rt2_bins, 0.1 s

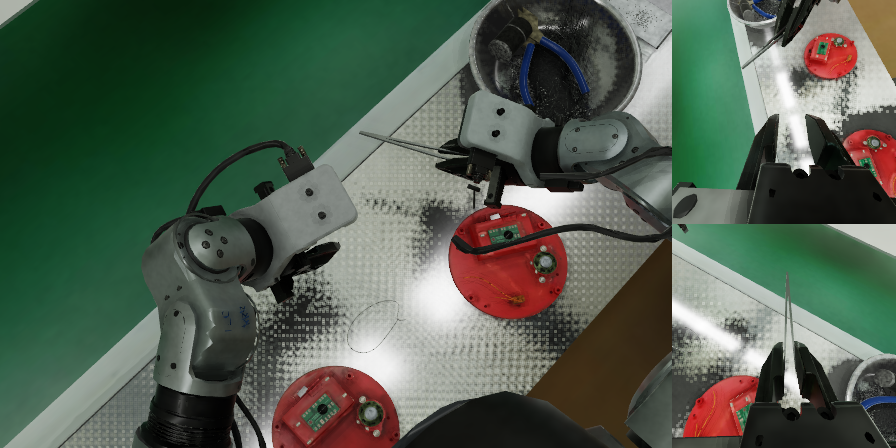R 260 -257 78, 68 35 -65, 52 -85 9, 10. L 279 -103 120, -10 -65 -75, -96 27 -11, 29. Camera 126 24 729, 23 -22 -95, -68 -73 0

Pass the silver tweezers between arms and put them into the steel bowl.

0 128 123 128 129 129 117 255 128 131 128 126 129 130 164
